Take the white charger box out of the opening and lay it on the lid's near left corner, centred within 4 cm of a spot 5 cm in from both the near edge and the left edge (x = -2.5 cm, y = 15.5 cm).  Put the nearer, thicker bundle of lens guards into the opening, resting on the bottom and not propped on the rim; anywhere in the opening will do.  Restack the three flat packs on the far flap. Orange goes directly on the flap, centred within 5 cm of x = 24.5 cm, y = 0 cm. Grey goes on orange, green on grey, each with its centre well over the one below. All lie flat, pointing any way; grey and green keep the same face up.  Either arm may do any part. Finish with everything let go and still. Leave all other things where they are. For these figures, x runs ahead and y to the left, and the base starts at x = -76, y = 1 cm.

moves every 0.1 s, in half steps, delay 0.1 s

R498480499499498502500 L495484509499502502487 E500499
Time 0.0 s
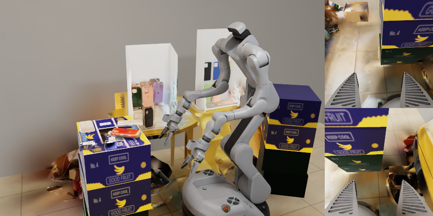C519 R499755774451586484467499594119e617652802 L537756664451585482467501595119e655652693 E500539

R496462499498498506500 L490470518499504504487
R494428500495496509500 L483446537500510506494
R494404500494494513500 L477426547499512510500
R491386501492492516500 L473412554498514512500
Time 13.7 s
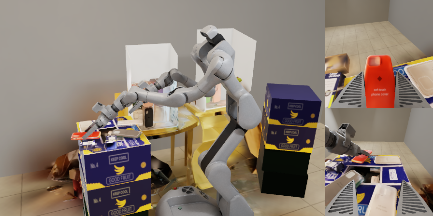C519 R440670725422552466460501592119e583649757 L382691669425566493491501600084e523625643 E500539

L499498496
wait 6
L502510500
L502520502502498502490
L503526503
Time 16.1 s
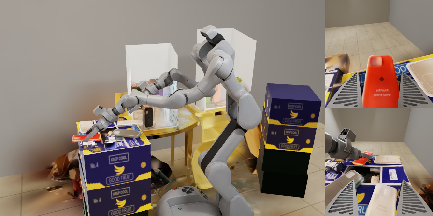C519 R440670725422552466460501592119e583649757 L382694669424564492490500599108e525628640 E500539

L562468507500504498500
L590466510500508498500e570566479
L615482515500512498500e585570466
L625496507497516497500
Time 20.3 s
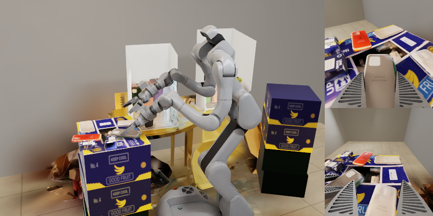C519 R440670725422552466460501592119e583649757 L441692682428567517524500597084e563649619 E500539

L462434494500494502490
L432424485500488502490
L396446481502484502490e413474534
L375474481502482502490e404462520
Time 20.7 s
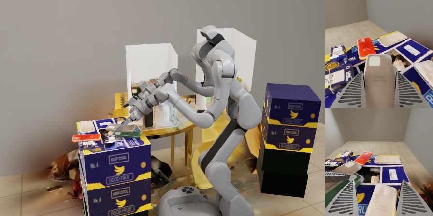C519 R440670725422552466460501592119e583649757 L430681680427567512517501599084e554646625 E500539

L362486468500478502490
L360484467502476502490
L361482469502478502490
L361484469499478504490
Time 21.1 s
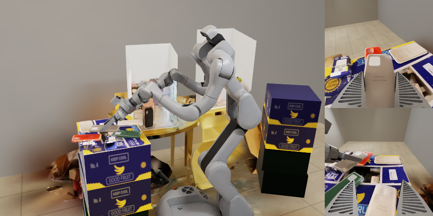C519 R440670725422552466460501592119e583649757 L404682673426567501502500600084e535636630 E500539

L373498474499480504490
L388512479502484502490
L432524485500490502490
L469526493
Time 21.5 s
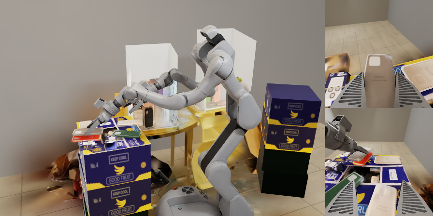C519 R440670725422552466460501592119e583649757 L383686668426567492490500599084e521624633 E500539

L491518502e491488494
L496502499e494492490
L494492489
L495494493
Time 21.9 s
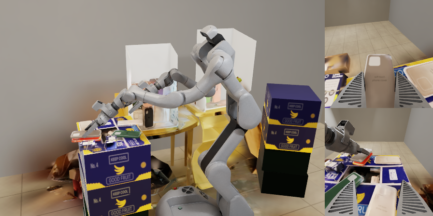C519 R440670725422552466460501592119e583649757 L383689668426567492490501599084e519621633 E500539

L496494499
L496494499
hold
hold
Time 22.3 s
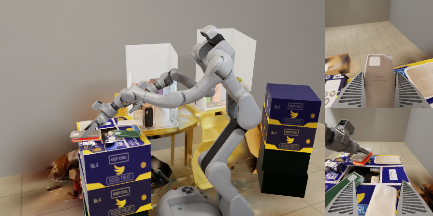C519 R440670725422552466460501592119e583649757 L382688668425566492490501599084e518621633 E500539

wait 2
L502510502
L503520503
L505526505
L505526503
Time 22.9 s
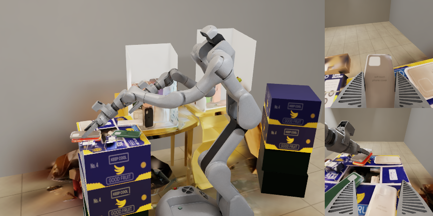C519 R440670725422552466460501592119e583649757 L382690668425566492490501599084e519621633 E500539

L503516503500500500526
L503508505500500500526
L503506505500500500517e495494493
L503506503e496494491
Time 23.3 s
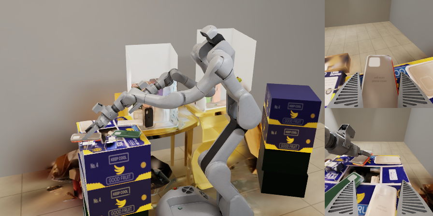C519 R440670725422552466460501592119e583649757 L383693671425566492490500599107e519621633 E500539

L496500489
L499500496
hold
hold
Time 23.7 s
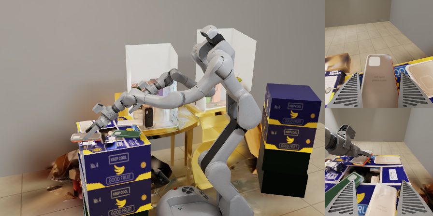C519 R440670725422552466460501592119e583649757 L382692669425566491489501599107e518621633 E500539

hold
hold
hold
hold
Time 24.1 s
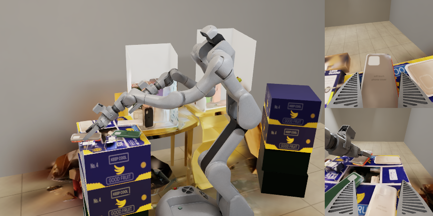C519 R440670725422552466460501592119e583649757 L383693669425566492489501599107e519621632 E500539

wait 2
L512484503
L524470503
L561470509500504498500
L591470514500508498500
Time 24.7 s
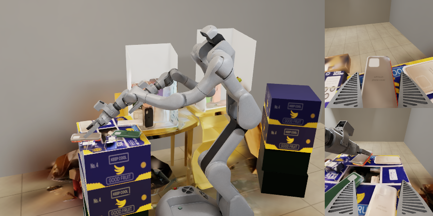C519 R440670725422552466460501592119e583649757 L387686670424565492490501599107e524626630 E500539

L616490521500512498500
L629508526500516498500
L635520528499518496500
L635522530499518496500e607564499
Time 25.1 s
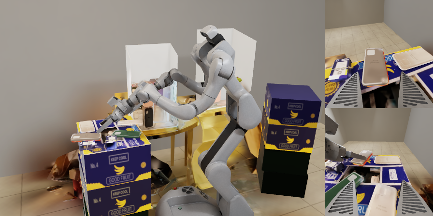C519 R440670725422552466460501592119e583649757 L411683676424565500500500600107e540640626 E500539

L633520529498516498500e610556502
L636522532500516498500
L625520528500516498500
L614520523499514496500
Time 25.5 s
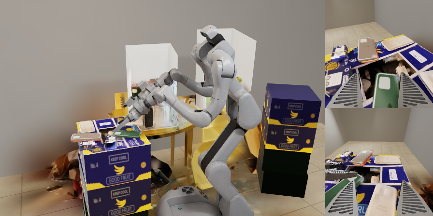C519 R440670725422552466460501592119e583649757 L435684682424565509512500599107e558648624 E500539

L584516518499510496500e563514493
L557512511498508498500
L530510504
L513508499
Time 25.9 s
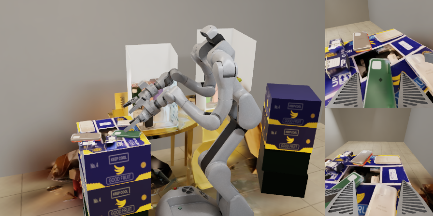C519 R440670725422552466460501592119e583649757 L447686685426566513517500598107e567651622 E500539

L504504499
L502504498
L502504498
L502504498
L502504498
hold
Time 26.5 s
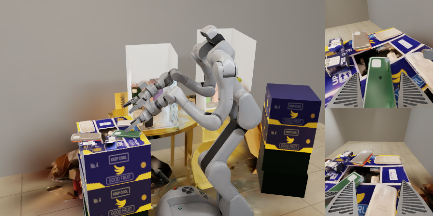C519 R440670725422552466460501592119e583649757 L448686685426566513517500598107e568651622 E500539

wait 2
L494510501
L487520501
L475530503
L467538501
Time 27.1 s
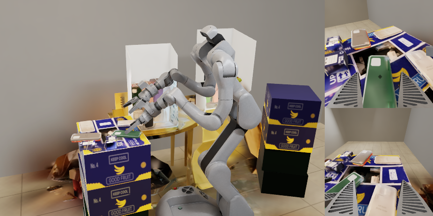C519 R440670725422552466460501592119e583649757 L446690686426566513518500598107e567650621 E500539

L471532500
L478520499
L485506501502498502466
L492500498502498502466
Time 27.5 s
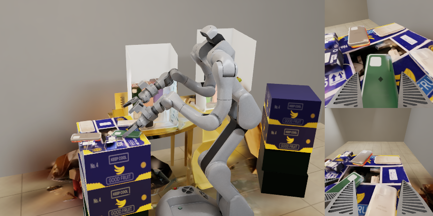C519 R440670725422552466460501592119e583649757 L442696686426566513517500598090e565650619 E500539

L496498499500500500484
L500498500500500500489
L498498502500500500490
L498498502500500500490
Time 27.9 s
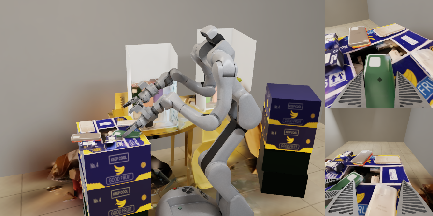C519 R440670725422552466460501592119e583649757 L442696686426566513517501599084e564649620 E500539

L498498502500500500491
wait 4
L500478500
L500458500
L471426492502496502490
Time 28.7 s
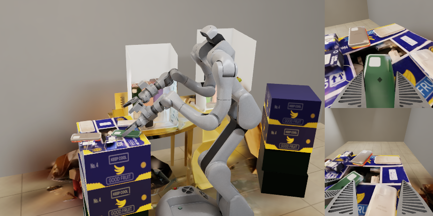C519 R440670725422552466460501592119e583649757 L442692686426566512517501598084e562649622 E500539

L448408486502492500490
L407430477502488502490
L378466475502486502490
L363486462500482502490
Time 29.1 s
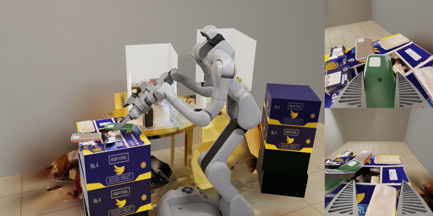C519 R440670725422552466460501592119e583649757 L426681681426567507510500600084e550645628 E500539

L359484461500480502490e405448524
L361486461502482502490e405440522
L362486468502482502490
L370492465500482502490
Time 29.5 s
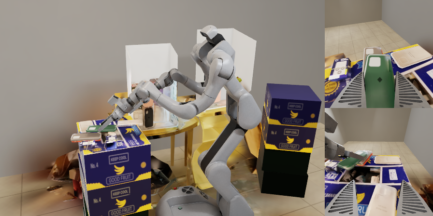C519 R440670725422552466460501592119e583649757 L399682673426567497496501600083e532634632 E500539

L378494469502484502490
L419508478501490504490
L457516489499496504490
L485516495
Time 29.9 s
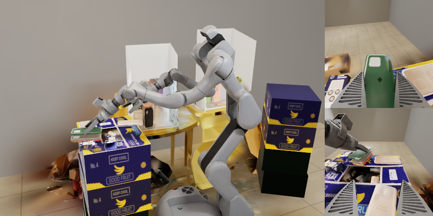C519 R440670725422552466460501592119e583649757 L383685669426566492489500599083e520623634 E500539

L493500496e491490494
L496494499
L496496491
L495496493
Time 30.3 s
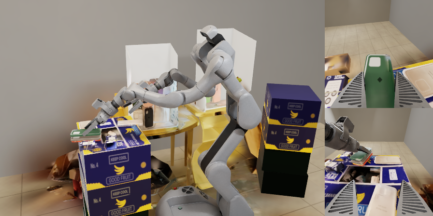C519 R440670725422552466460501592119e583649757 L383686669426566492489500599083e519621633 E500539

L497496495
L497498497
hold
hold
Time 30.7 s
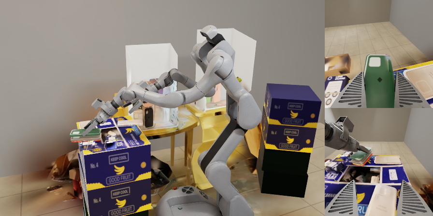C519 R440670725422552466460501592119e583649757 L382685668425566492489500599083e519621633 E500539

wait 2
L502508502
L501516504
L503522505
L505522505
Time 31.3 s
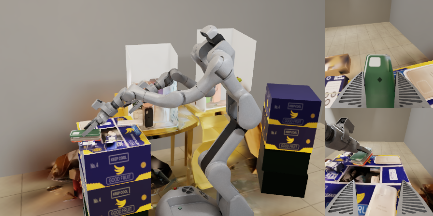C519 R440670725422552466460501592119e583649757 L382687669425566491489500599083e519621634 E500539

L505514507498500500526
L503508505498500500526
L502502502500500500517e493492492
Le494492490
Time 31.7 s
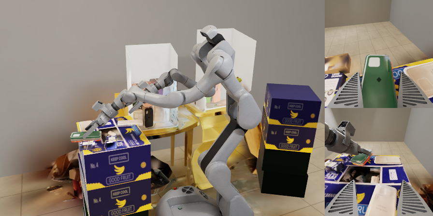C519 R440670725422552466460501592119e583649757 L383689671425566492490500599107e518621634 E500539

L498498489
hold
L502502502
L502502500
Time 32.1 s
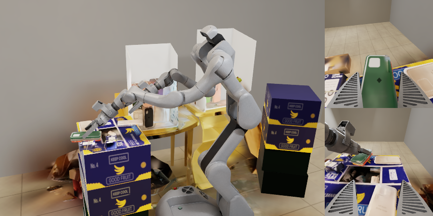C519 R440670725422552466460501592119e583649757 L382689669425565491489501599107e518620633 E500539

L502502500
hold
hold
hold
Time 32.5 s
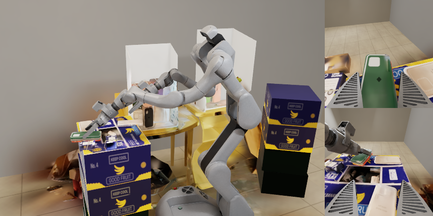C519 R440670725422552466460501592119e583649757 L382689669425566491489501599107e518621633 E500539

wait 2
L514484503
L526470502
L559466484
L584462463500502500500
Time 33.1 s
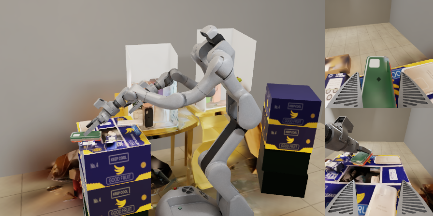C519 R440670725422552466460501592119e581649757 L387682669424565491489500599107e524626630 E500539

R492504498503498495491 L600478436500504500500
R484506497506496489491 L604494416500506500500
R479500493507494487500 L604502406498506502500
R480498489506492489500 L605504404498506502500e609552442
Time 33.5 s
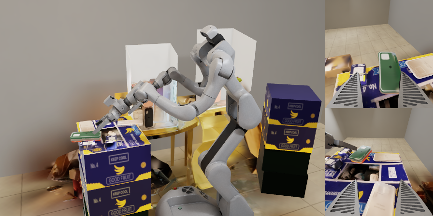C519 R438672726426559467459500591110e574650760 L406676655423563494492500600107e540638619 E500539

R480498489506492491500 L604506406498506500500e611538442
R483498492506494491500 L606506410498506500500
R480500506508498490500e410460620 L605504412498508502500
R479502510511496486500e399450617 L606504409498508502500
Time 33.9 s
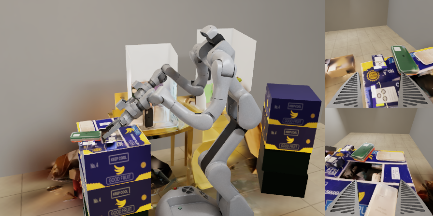C519 R436673722431563464454501589110e559649769 L425674636421561498497499600107e562643605 E500539

R471502512514494483500e375436612 L606504409498506500500
R462500514516492481500e360426598 L607504411496506499500e629450407
R452502514520492474500e335406583 L607506415496508499500e637426405
R439500517524492473500e324392558 L604502408496506501500
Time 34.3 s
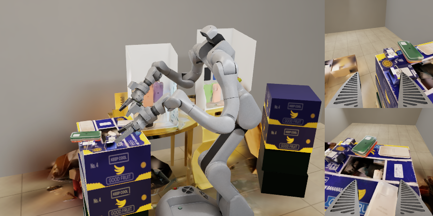C519 R435677720444575465449502586110e540639782 L444671617419559501501500600107e588636590 E500539

R431492524528500475500e332400521 L607506415498506500500
R421476532528510486500 L608510419500508498500
R437470515520512494500 L602512424498508498500
R454472504515512497500e427408523 L599516429498506498500
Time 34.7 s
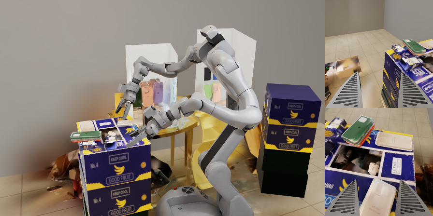C519 R427681722458589480449495586110e514622787 L463668599418557504505501600107e613620582 E500539

R466478505513512499500e445396537 L579516450
R456464515511514505500 L559516466501502496500
R459462507509512506500 L529510480
R465462501507512506500 L512510490
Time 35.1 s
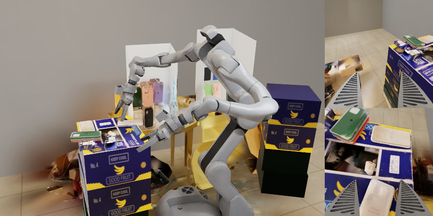C519 R426683723462592492455489588110e504606790 L474669591418558506507501600107e627611583 E500539

R466462497507512506500 L503504495
R461458493507512508500 L503502495
R459458489507512508500 L503502495
R464464488509514506500 L503502495
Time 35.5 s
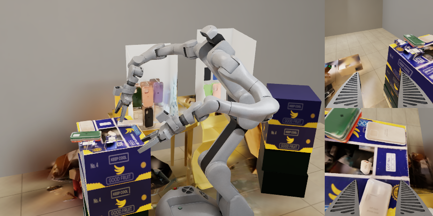C519 R426684724463593502462483591110e495589788 L474670591419558506507500600107e628610583 E500539

R464468488516518503500e436378437 L501500494
R459464483520520504500
R452470477523522505500
R467496483527524500500
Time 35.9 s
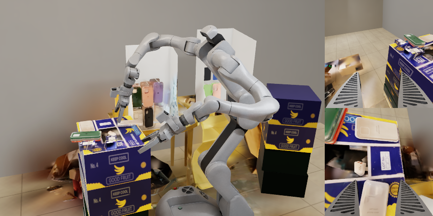C519 R423684725468592521476471593110e485572775 L474670591419558506507501600107e628610583 E500539

R473508484518514502500
R483518486509504504500e484484433
R500520498e495488468
R494498490
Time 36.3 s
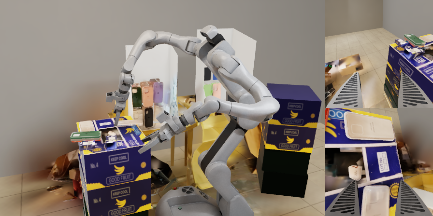C519 R420687723469590532482462591110e479566759 L475670591419558505507501600107e628610583 E500539

R497496495
hold
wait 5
R495512505
R492524510
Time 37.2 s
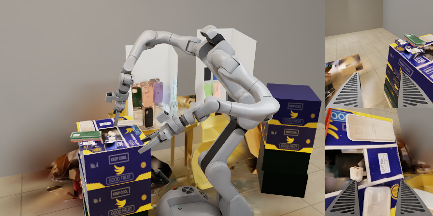C519 R419687722469590531483463591110e479566757 L475670590419558505507501600107e628610583 E500539

R485546519
R481560522500500500500e497520485
R487552522e498512483
R490532508
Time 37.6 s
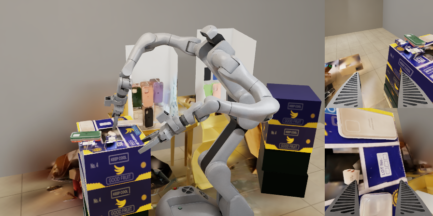C519 R416696726469590531483463591110e478569755 L475670591419558505507501600107e628610583 E500539

R496518491
R497510475
R499504457
R501502449
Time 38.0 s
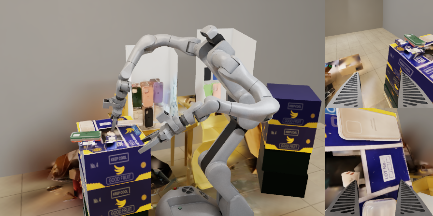C519 R414698722469590531484463592110e478572751 L475670591419558505507501600107e628610583 E500539

R500502453
R502504462
R504504480
R506504493
